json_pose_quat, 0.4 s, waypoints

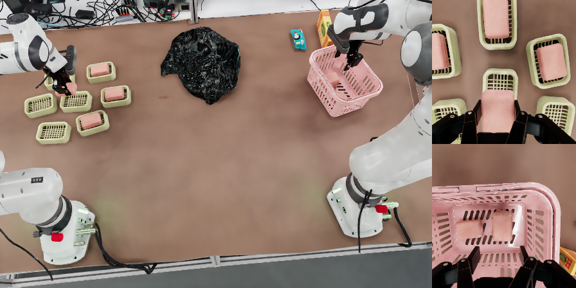R 517 -579 154, 0 -1 -100, 97 26 0, 69. L 529 554 110, -2 0 -100, -100 -3 2, 54. Camera -288 -18 1116, 45 -2 -90, -8 -100 -2
{"right": {"position": [0.517, -0.579, 0.154], "rotation": [0.002, 0.607, 0.794, -0.004], "gripper": 0.069}, "left": {"position": [0.529, 0.554, 0.110], "rotation": [0.007, 0.719, -0.695, -0.004], "gripper": 0.054}}

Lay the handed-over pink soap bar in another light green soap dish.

{"right": {"position": [0.517, -0.576, 0.094], "rotation": [-0.002, 0.604, 0.797, -0.002], "gripper": 0.068}, "left": {"position": [0.527, 0.554, 0.064], "rotation": [0.002, 0.716, -0.698, -0.002], "gripper": 0.013}}
